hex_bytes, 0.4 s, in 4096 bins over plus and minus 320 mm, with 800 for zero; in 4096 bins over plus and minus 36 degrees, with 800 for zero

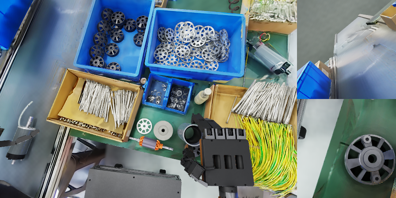R 120 584 -6, -31 94 13, -59 -8 -81, 48, tips -88 -68 153, -122 -144 146, -85 -150 150, -37 -91 43, -19 -109 35. L -633 591 87, 8 38 92, 100 -1 -8, 151, tips -94 46 167, -183 207 115, -160 232 111, -37 91 43, -18 109 36. Camera 766, -7 97 23, 100 7 0

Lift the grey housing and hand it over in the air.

7908177D83384A4A7DB558068007FF800800800800800800800800800800800800800800800800800800000800800800800800800800800800800800800800800800
